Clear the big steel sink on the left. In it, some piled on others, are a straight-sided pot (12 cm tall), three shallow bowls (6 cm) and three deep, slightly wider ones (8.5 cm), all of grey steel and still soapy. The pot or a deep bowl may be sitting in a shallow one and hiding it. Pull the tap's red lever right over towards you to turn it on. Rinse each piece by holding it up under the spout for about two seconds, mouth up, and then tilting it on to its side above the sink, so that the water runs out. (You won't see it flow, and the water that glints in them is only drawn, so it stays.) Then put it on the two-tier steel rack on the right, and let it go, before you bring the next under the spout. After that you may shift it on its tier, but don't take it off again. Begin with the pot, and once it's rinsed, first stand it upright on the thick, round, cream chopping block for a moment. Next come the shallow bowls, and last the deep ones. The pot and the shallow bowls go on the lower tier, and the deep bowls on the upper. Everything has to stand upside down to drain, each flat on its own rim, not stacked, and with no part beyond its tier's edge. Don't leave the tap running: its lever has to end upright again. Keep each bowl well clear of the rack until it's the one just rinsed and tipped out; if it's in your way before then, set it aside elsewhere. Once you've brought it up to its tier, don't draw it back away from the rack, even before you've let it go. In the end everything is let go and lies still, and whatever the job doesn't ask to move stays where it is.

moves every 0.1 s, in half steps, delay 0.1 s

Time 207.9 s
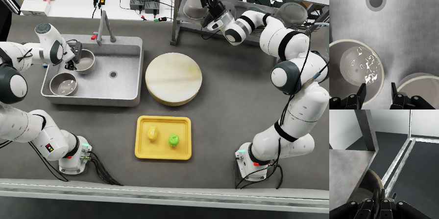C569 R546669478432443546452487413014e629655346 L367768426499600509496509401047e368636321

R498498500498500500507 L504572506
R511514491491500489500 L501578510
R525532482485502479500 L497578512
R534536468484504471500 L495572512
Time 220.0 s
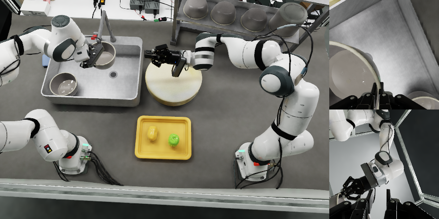C569 R481705403408463486532410531026e616659348 L406741410503600509454509412008e350638302

R502498504
R502498506
R502498504498504500534 L519506479506506508493
R502498504498504500534 L540512459515510517493
R502498504500502500533 L551518445519512521493
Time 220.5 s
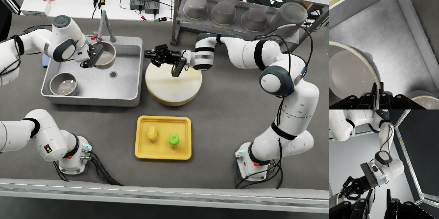C569 R481705403408462486532410531033e616659348 L407741410501599510453509412008e350638301

R502500502500502500520 L560520432526514524493
R502500502500502500508 L560518428530518526493
L552508437534518530493
L545500443534518532493
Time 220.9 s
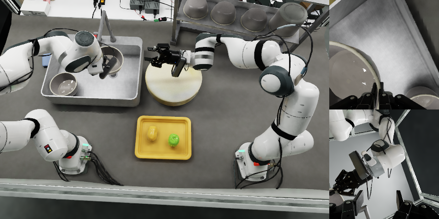C569 R481705403408462487532411531060e616659348 L417743402485596522444510417008e354637299

L531488456534516536493
L516482469532514538493
L509476481533512540493
L507476492531510542493
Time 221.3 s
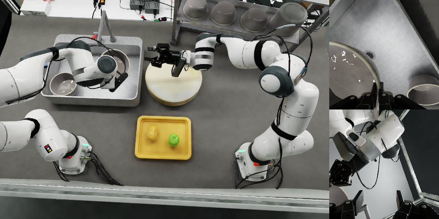C569 R481705404408462487532411531060e616660348 L424741395470586541435513425008e358636296

L508474498531510544493
L510472501529510544493
L514466507529510544493
L515462509529510544493
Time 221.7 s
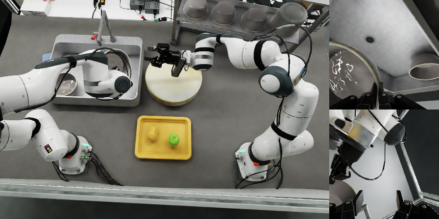C569 R481705404408462487533411531060e615660348 L425735393455569557428510431008e364635296

L515458511531510546493
L513456511531510546493
L513454511531510546493
L511454511529510546493
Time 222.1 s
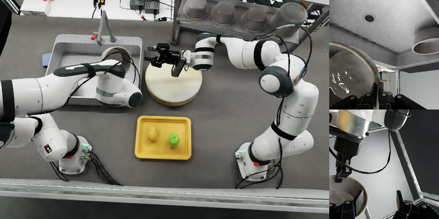C569 R481705404408462487533411531060e615660348 L427728394445546569423504436008e372634299

L509452511529508546493
L509452509529508546493
L509452509531510546493
L509454509531510546493
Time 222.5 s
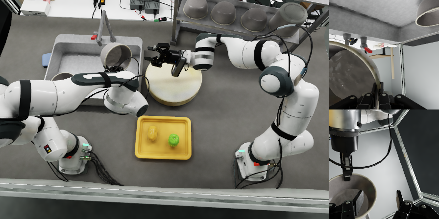C569 R481704404408462487533411531060e616659348 L428719396441521578420496440008e380635302

L509454509531510546493
L506454508531510546493
R472490502 L502472506520506533493
R444480505 L496490502509502521493
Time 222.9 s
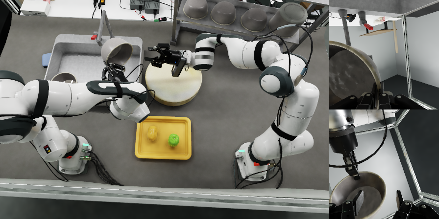C569 R481704404408462487533411531060e615659347 L431711397443495582419488443008e387635305

R440478506 L492500498503500512493
R421474513 L490498499500500508493
R409472520 L490496499
R425480525 L490496499
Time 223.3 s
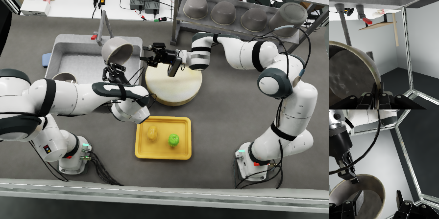C569 R474701402408463487532410529060e613659346 L431711398444490582419485443008e390636307

R424484531 L490496499
R426488537492500502500 L490496499
R438494540492500502500 L490498499
R440494540492500502500 L492500498
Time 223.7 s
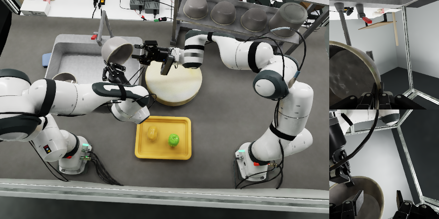C569 R465697402408464486532409527060e608661346 L431710398444489582419485443008e390636307

R444496540492500502500 L492500498
R448496539492500500500 L494500500
R456498537492500500500 L494498500
R460500535492498500500 L494498500
